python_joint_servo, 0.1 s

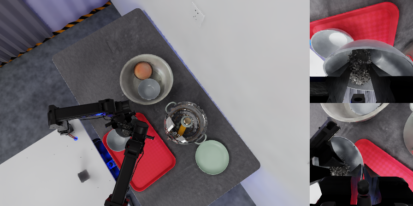R joints 39 122 121 -64 -12 5, 370 38 181, 19 42 -89, 62 -75 -22, 5. L joints -23 106 95 -71 24 -103, 318 92 154, -4 -42 -91, 98 -18 4, 35. Camera 394 -107 1300, 11 18 -98, 82 -57 -1
right.servo_j([0.684, 2.128, 2.108, -1.119, -0.208, 0.085])
right.gripper.move(0.005)
left.servo_j([-0.406, 1.846, 1.656, -1.238, 0.423, -1.806])
left.gripper.move(0.035)

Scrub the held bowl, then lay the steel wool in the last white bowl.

right.servo_j([0.690, 2.127, 2.107, -1.107, -0.213, 0.086])
right.gripper.move(0.000)
left.servo_j([-0.411, 1.782, 1.565, -1.014, 0.404, -1.826])
left.gripper.move(0.000)
